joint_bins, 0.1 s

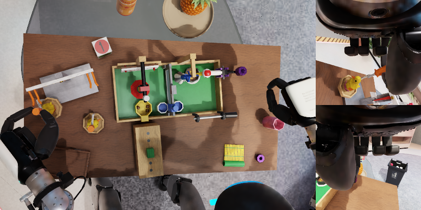R joints -25 -69 -35 12 -37 -38 14, 335 -261 306, 39 12 -91, -88 -24 -41, 0, tips -29 -89 197, -27 -105 208, -11 -72 124, 12 -75 124, 33 -86 130. L joints -10 27 35 -37 -32 49 26, 268 352 342, 84 -17 -51, 18 98 -2, 14, tips 3 85 197, 4 118 204, 10 76 122, 32 81 120, 54 87 122. Camera 314 189 1016, -4 -18 -98, 3 -98 18

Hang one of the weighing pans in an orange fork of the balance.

128 128 128 128 128 128 128 0 128 128 128 128 128 128 128 128 128 128 128 128 128 128 128 128 128 128 128 128 128 128 0 128 128 128 128 128 128 128 128 128 128 128 128 128 128 128
